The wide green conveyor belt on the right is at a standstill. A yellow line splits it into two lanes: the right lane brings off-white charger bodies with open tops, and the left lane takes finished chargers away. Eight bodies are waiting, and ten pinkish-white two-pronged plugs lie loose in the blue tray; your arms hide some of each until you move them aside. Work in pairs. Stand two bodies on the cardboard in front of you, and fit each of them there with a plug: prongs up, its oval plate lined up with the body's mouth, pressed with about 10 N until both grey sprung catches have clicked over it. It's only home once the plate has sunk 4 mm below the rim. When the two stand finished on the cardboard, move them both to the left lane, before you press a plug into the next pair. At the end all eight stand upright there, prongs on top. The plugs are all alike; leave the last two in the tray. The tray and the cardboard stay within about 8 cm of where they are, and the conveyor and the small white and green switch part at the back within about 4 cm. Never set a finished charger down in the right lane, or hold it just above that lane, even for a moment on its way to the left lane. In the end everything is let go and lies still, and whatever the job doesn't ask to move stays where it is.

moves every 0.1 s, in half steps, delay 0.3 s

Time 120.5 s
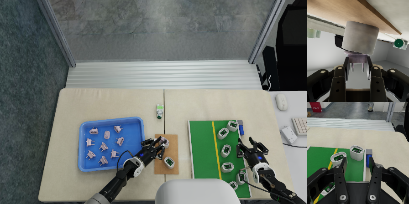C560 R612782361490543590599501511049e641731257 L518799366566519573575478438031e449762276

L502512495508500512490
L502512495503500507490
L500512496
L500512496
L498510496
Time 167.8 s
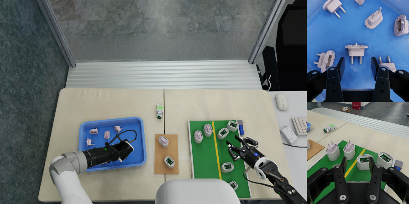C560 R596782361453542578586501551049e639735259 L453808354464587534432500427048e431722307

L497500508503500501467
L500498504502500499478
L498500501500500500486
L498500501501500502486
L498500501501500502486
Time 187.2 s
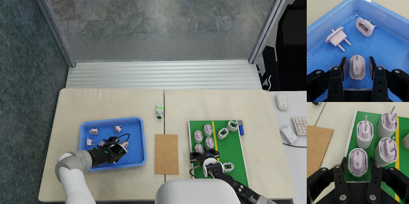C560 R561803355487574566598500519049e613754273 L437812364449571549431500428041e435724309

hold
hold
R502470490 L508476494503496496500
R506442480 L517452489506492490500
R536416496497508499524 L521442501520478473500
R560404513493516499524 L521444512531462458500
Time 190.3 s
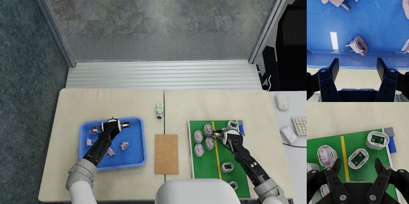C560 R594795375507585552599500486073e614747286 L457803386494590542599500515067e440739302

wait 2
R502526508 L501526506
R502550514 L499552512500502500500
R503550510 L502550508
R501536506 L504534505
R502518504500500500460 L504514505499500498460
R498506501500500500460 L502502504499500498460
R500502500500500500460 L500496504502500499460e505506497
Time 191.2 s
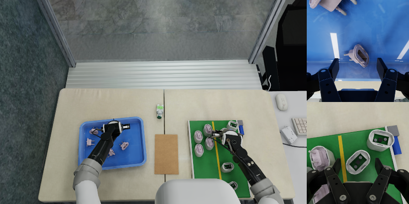C560 R594802377507585553599500486073e611748287 L457811387494591542599500514067e445740303

R500502500498498501472 L499498503502500499471e505508496
R502502499497498499472 L504504498499500498482
R501502497499500498472 L503504496497500499487
L503502496500500500487
L503504496500500500487
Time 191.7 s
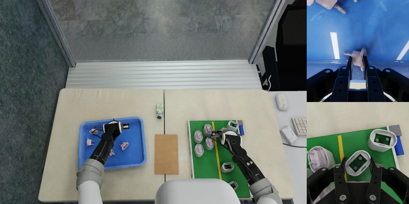C560 R594803378507585553599501486050e610749287 L457812388494590543599500514020e448741304

L501504497
L498502496
L498502496
L498504496
L497504499
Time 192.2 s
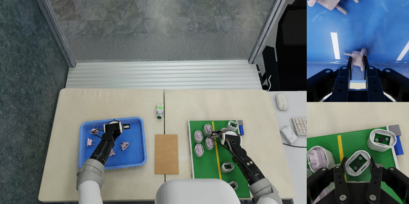C560 R594803378507585553599500486050e610749287 L458812388494590543599500514020e448741304

L497502499
L496502497
L498502496
R499474498 L496478497498502501490
R497446499 L496454495
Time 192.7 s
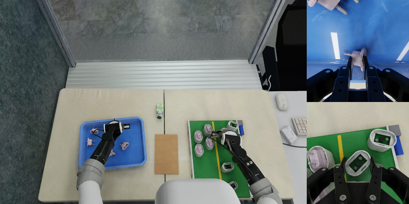C560 R594803378507585553599500486050e610749287 L458812388494590543599499514020e448741304

R487400506503490501490 L481420489502518504490
R474374506504482500490 L471400476502536508490
R444382505504468500490 L447434459502552513490
R419402497504456500490 L443470447501564515490
R399428493504444500490 L439494434502566514490
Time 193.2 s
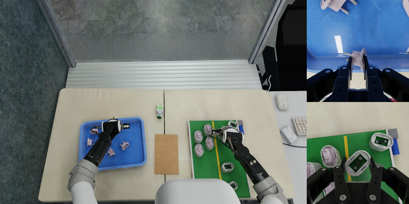C560 R591791376504586551600500491050e614745289 L458802384498591540600500504020e439739300

R392448492504440500490 L443496432505566511490
R387466490503440501490 L443498428509564505490
R382474490503438501490 L446496426513564498490
R382492490503438501490 L443502423505558496490
R382504490504440503490 L442506426495552494490
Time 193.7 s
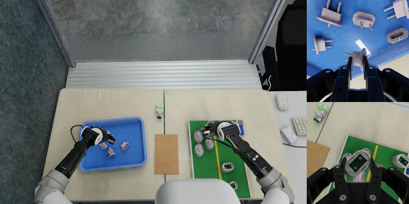C560 R568774373481586548593500537050e616738294 L448796369515591540584510447020e416731288

R386528489502442504490 L443528441488538494490
R389544491501444502490 L447550450483528497490
R397564490501448502490 L474556473488516499490
R403574492501450502490 L494552496497506499490
R422592491500460500490 L504536503
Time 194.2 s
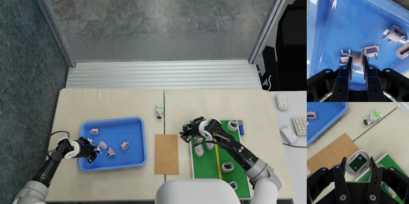C560 R541777369459585533563500577050e607737302 L436800351536589527553505415020e406725278

R434596496501470502490 L504520500
R461584497501482502490 L504506503500502500540e501490511
R478562500500492500490 L502502504500502500540e499486512
R490536503 L498492510503500501533
R491516504e486486511 L498492510503498501514
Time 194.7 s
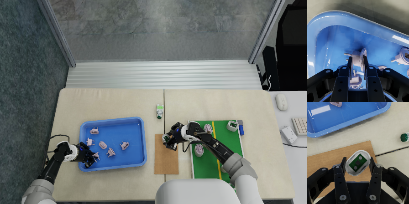C560 R519802366449585514526500596050e587739308 L432812346538590519547499411024e410729282

R494504505501500502514e497484512 L498494505
R504502505502500499514 L499494507
R504500505502502499512 L498494505
R498494505 L499496503
R497496504
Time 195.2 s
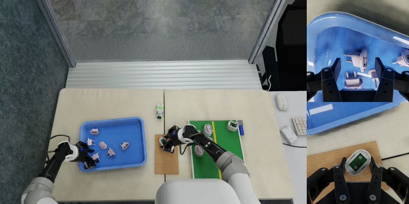C560 R517809365449585512524501597055e580737310 L432812347538591518546499411061e410728283

R497496504
R497496504
R497496504
R499496503
hold
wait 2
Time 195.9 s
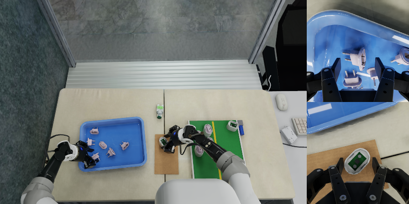C560 R517810366449585513525500597062e580737310 L432811347538591519547499412061e410728283

hold
R508476498 L495470498501500497500
R516452497 L491440495503498496500
R543424488500500496500 L500444509513484476500
R565402478498500492500 L515464522522470454500
R597420466498500486500e613460490 L508494530529466450492
R615444458498500481500e611456482 L493510541535466457491
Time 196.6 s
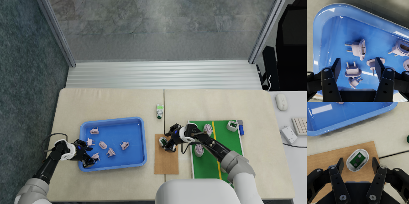C560 R519802365449585512524501597062e588736310 L433804348542588523549499413061e407725280

R631472450495500476500 L496534533525476473494
R631484445495500476500 L505550524513484485500
R632496443494500474500 L509532514505492493500
R633502440494502474500 L508514503
R631506441495502476500 L502504499
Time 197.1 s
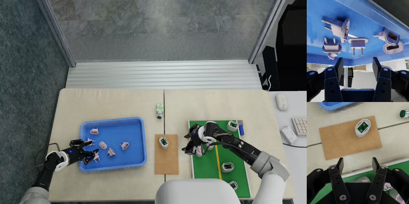C560 R545786354463592509524500597062e613727305 L433802358558559556569500428053e408731276

R633510440493500477500 L502504499
R630518442493500477500 L502504499
R626524444493502477500 L501504497
R586538458494500483500 Le498492505
R551552473496500491500 Le496490506
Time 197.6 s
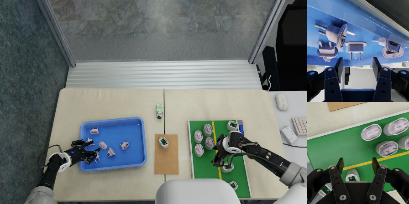C560 R577787340483598505524500597062e632720293 L434805359558557558571499430053e411734278

R520536486 L497496504
R509514491
hold
hold
hold
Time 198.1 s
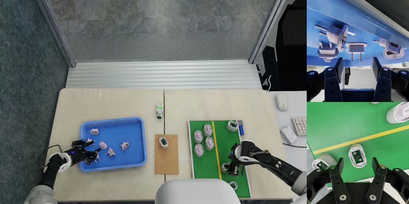C560 R593795333493600502525500597062e638718285 L434805359558557558571499429053e411734279

hold
hold
hold
hold
R500526500 L516516515
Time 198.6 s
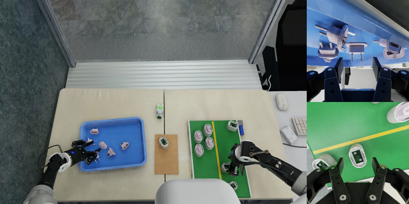C560 R593795333493600501525500597062e637718285 L434805359558557558571499429053e411734279

R498552501 L534532530
R494552496 L543532528
R494538496 L533522522
R496518497500500500460 L514512511500502500463
R496506497500500500460 L511504504500502500463
R498500501500500500470e500490509 L504502500500500500474
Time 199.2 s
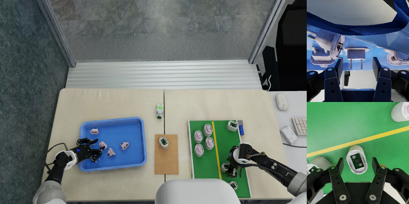C560 R593803333493600502525500597062e636722286 L438810364558557558571500430053e417737284

R498500501500500500480e500490509 L502502499500500500486
R498500501500500500480 L501502497500500500486
R498500501500500500480 L501502497498500501486
hold
hold
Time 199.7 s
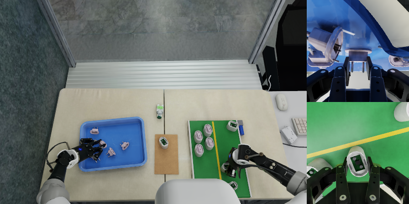C560 R593805332493600501525500597042e635721287 L440810365558557558571500429031e419738286

hold
hold
hold
R494472501
R489444501500504500490
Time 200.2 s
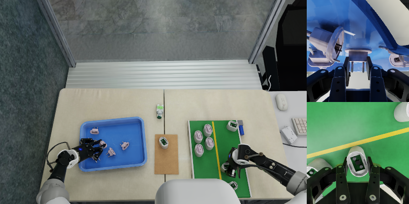C560 R593805332493600501525500597042e635721287 L440811365558557558571500429031e419738285

R447440510502520499490
R408452516502536499490
R374482514502538504490
R367506515501542502490
R360516510501542502490
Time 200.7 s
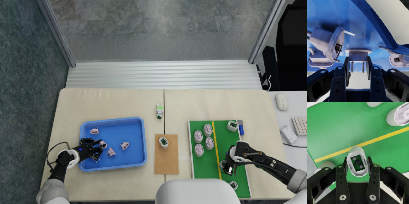C560 R589797333495600501533500594042e635719288 L440811365558557558571500429031e419738285

R361516512501542502490
R363516511499544503490
R363516511499544503490e380530547
R367522509501540502490e379522539
R374524514503538501490
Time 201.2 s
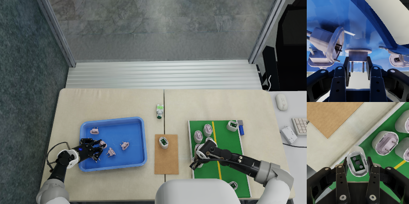C560 R554798337496600505571499570042e612733301 L440811365558557558571500429031e419738285

R410538508501526502490
R445550500498514501490
R478540500498508501490
R488522499
R498510501500500500515
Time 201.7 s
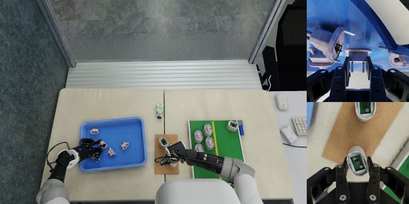C560 R527806340497600506590500544042e586740307 L440811365558557558571500429031e419738285

R500504500500500500515
R502502499500500500513
hold
hold
hold
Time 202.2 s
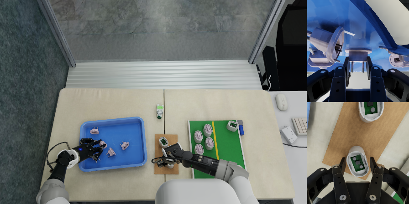C560 R525810340497600506591500542055e582743306 L440811365558557558571500429031e418738285

R504474500503498501500 L503480501
R508450498505498502500 L504460500
R539432503519492507500 L541432502499504494490
R569428505530486512500 L576418501498508492490
R600448505541484516500 L614438501497510488490
R611470504547482519500 L631466499494512487490
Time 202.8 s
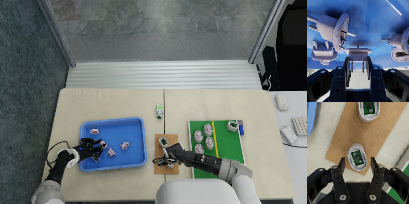C560 R526803339495599510590501544056e588741305 L442806364558559556570498429031e415736283

R623486496544484518500 L648478499492514488490
R628488494542490518500 L651478500492514488490
R633490489538502515500e618468372 L653478499491514486490
R635490486535510512500e596458378 L653478499491514486490
R633490480529520510500 L651478500492514488490e570538535
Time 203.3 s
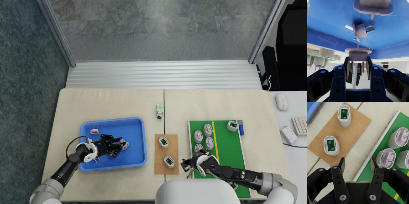C560 R549791342474585546582495557056e621736290 L471797362567558546563488423031e415735284

R635490481522530509500 L647478500493514490490e578540533
R632490487521534512500 L613496499493510490490
R631488495522536514500 L578514500495506494490
R628490498520534515500 L539508503
R621490502521534516500 L520494504
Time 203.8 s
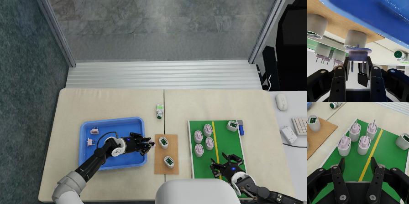C560 R582786341473562574591491541056e643725264 L506795361576556532553476418031e429743291

R596496500515526513500 L503490507
R571498499511518508500 L503492507e509510496
R538498500506510504500 L503492507e509510496
R513502498 L506496499
L501496502
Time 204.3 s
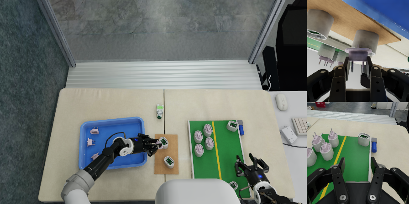C560 R609782342488544589599499513056e648717253 L512797361577556530551474418031e436745294

L499496503
hold
hold
hold
hold
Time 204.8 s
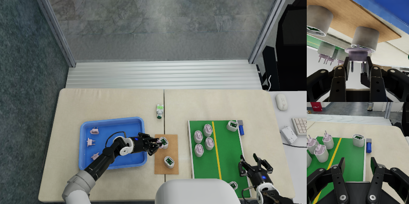C560 R612782342490542590599500511056e648716252 L513796361578555530551473418031e436746293

hold
L518500509
L534500519
L537502522
L528506517
L516510510
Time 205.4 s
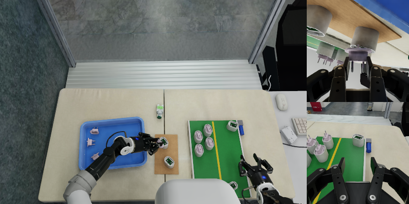C560 R613782342490543590599500511056e648716252 L514797361577556530551473418031e437746293

L506510504
L495508509
L491506518
L494504514512498507490
L501504502525500515490
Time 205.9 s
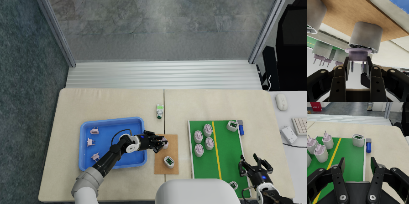C560 R613782342490543590599500511056e648716252 L519799365578555530551473418031e444747297

L500508491525500515490
L496510491521500512490e489516477
L497512493516500510490
L497514495511498508490
L496514495504498505490
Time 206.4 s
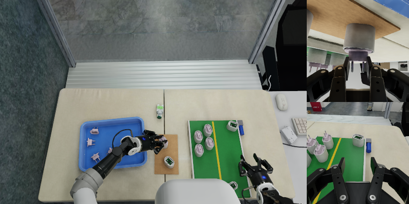C560 R613782342490543590599500511056e648716252 L519800366573557538552489415031e443747296

L496514495
L494514496
L494514496
L496512495
L496506497
